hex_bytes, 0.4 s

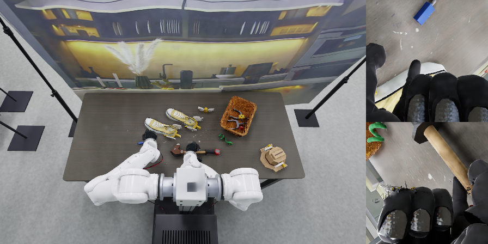R 98 1332 468, 19 98 -1, -3 -1 -100, 11, tips 12 -146 198, 10 -158 188, 2 -128 109, 15 -127 98, 24 -125 89. L -211 1282 529, -9 100 -3, -24 0 97, 39, tips -21 135 194, -11 178 190, -18 123 105, -6 123 92, 0 126 80. Camera 1347, 1 88 47, 100 -2 0

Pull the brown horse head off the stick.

800800800800800800FFF80080080080080080080080080080080080080080080061B6D974784E571880876800800800800800800800800800800800800800800800
